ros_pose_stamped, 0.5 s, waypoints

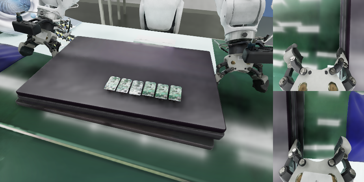R 563 -328 33, 67 -8 -73, 3 -99 13, 119. L 528 350 27, 66 15 -74, 7 -99 -14, 118. Camera 955 150 364, -70 -19 -68, -27 96 1
right_pose: {position: {x: 0.5630, y: -0.3279, z: 0.0326}, orientation: {x: 0.930, y: 0.039, z: 0.360, w: 0.057}}
right_gripper: {position: 0.1192}
left_pose: {position: {x: 0.5284, y: 0.3504, z: 0.0266}, orientation: {x: -0.932, y: -0.010, z: -0.354, w: 0.078}}
left_gripper: {position: 0.1183}

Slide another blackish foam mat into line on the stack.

right_pose: {position: {x: 0.5582, y: -0.3290, z: 0.0321}, orientation: {x: 0.931, y: 0.033, z: 0.360, w: 0.055}}
right_gripper: {position: 0.1202}
left_pose: {position: {x: 0.5406, y: 0.3300, z: 0.0257}, orientation: {x: -0.933, y: 0.009, z: -0.354, w: 0.061}}
left_gripper: {position: 0.1202}
